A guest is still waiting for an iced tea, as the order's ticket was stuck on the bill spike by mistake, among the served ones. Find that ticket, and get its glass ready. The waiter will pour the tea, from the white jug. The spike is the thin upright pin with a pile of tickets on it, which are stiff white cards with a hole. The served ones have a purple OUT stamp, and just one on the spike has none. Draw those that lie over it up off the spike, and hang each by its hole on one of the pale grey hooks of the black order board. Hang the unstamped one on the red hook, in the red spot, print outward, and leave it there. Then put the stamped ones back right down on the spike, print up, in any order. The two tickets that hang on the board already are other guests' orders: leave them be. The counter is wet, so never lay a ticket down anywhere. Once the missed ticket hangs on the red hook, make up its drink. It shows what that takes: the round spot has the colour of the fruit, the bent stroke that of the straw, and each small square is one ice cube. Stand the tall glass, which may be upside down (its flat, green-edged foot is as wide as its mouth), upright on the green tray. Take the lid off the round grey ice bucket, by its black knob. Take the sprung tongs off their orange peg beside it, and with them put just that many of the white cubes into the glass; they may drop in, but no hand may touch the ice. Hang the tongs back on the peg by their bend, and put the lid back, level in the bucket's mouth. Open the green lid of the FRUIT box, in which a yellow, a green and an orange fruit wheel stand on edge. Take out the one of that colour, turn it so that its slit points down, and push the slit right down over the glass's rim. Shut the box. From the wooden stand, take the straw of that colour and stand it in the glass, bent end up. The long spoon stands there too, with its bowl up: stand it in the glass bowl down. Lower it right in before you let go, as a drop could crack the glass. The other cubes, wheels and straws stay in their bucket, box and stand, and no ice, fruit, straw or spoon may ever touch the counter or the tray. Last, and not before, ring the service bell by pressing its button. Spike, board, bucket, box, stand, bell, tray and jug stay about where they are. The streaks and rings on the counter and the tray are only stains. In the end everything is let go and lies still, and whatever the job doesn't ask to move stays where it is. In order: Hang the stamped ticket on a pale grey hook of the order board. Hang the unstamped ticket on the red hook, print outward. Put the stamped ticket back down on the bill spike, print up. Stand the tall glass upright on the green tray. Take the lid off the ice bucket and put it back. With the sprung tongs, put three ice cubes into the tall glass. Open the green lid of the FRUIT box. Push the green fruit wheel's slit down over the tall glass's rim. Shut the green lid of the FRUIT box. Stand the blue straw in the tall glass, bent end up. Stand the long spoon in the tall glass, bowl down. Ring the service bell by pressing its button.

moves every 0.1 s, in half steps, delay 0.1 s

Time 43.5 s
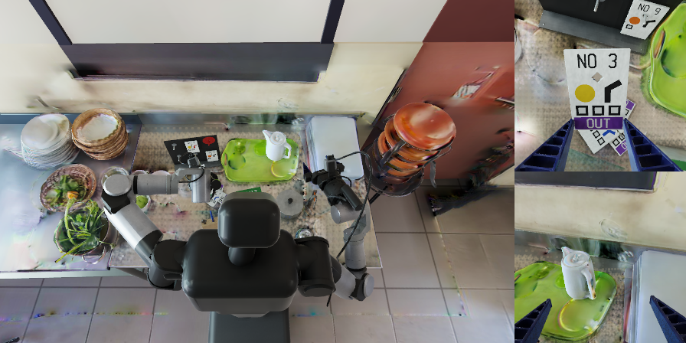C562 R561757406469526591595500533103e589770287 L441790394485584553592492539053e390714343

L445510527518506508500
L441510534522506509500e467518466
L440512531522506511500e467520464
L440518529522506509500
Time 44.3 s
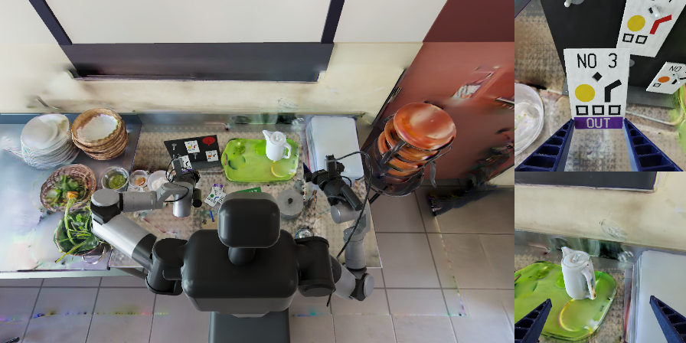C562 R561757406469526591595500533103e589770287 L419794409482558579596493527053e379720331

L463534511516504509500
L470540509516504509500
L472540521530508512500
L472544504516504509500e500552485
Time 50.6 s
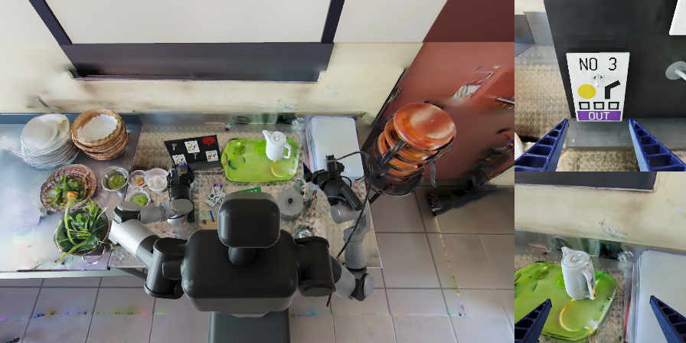C562 R561757406469526591595500533103e589770287 L407813425483524596598500518066e385745330

L528488433480510502500
L519488460487508502500
L524490476482510503500
L526492477471514505500
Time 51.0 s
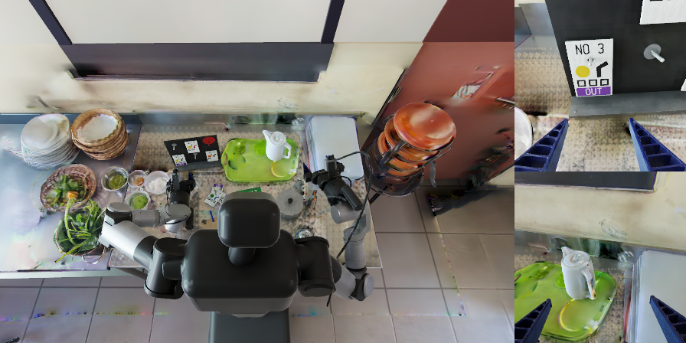C562 R561757406469526591595500533103e589770287 L410812414487534593599503513066e380738327

L535484475469516505500
L538482474469518505500e487448496
L540484473469518505500e490450497
L538480474471516505500
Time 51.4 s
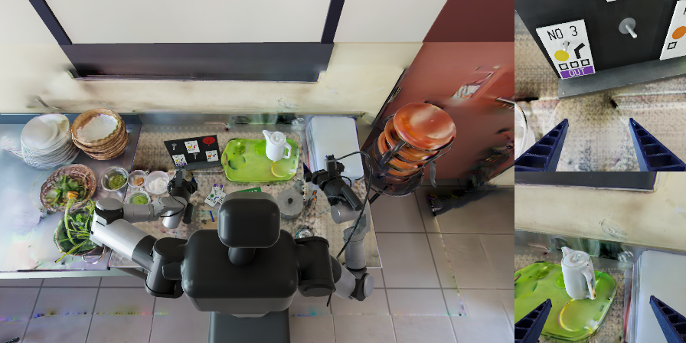C562 R561757406469526591595500533103e589770287 L416811408494555583600510500066e377727327

L540480475469516505500
L538482472468516507500
L538480474470518507500
L538482472469518505500
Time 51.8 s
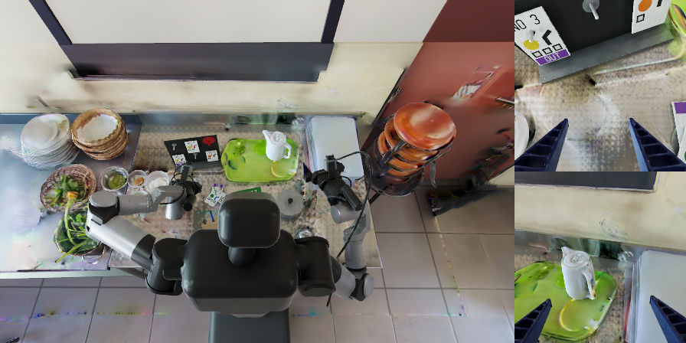C562 R561757406469526591595500533103e589770287 L424808401500574568598513486066e377717329

L536480474469516505500
L534480477471516505500
L535482475470516507500
L533482475470516507500
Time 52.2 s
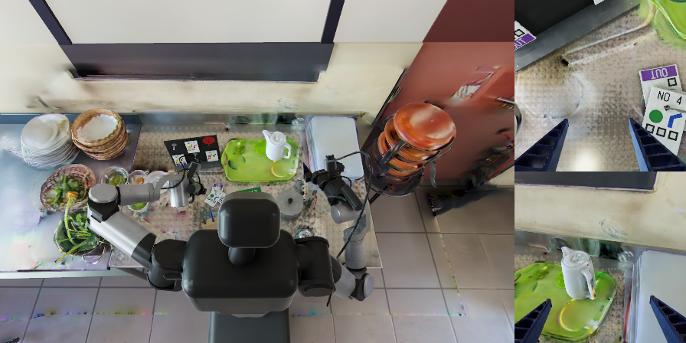C562 R561757406469526591595500533103e589770287 L431806393504588547595511471066e381710333

L535482475470516507500e526492529
L533482475470514507500e530498532
L538484474469514505500
L537484476469516505500
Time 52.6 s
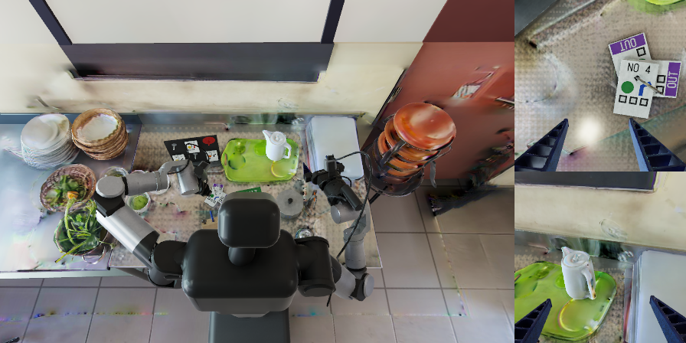C562 R561757406469526591595500533103e589770287 L438804386503597524591507458066e387708339

L534498479473514506500
L528508484477510505500
L519514485482508503500
L510516495491506501500
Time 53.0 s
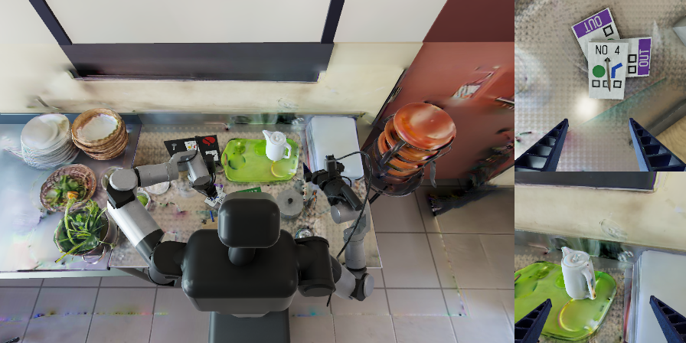C562 R561757406469526591595500533103e589770287 L444804380501600505586501449066e394709346

L504518499
L503518499497500501500
L500516500
L500516500497500501500
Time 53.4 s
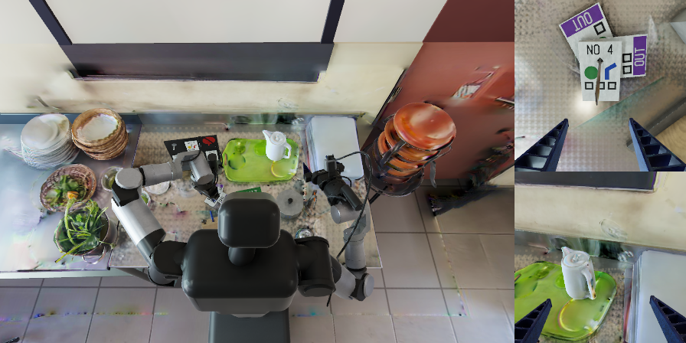C562 R561757406469526591595500533103e589770287 L446807380501600501585500447066e397711348

L500516500
L503514499
L500508500
L499504502
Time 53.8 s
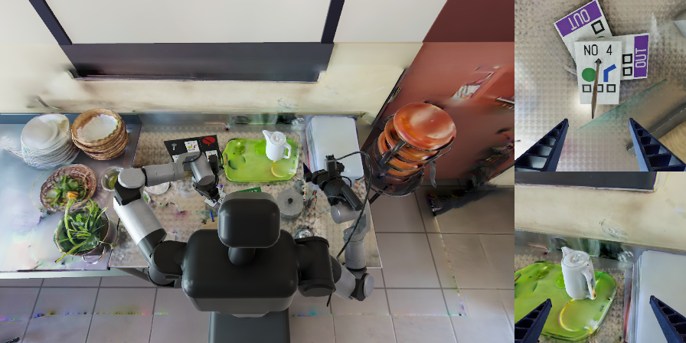C562 R561757406469526591595500533103e589770287 L446810379500600500585500447066e398713349

hold
hold
L499518502
L501532503
L499526497
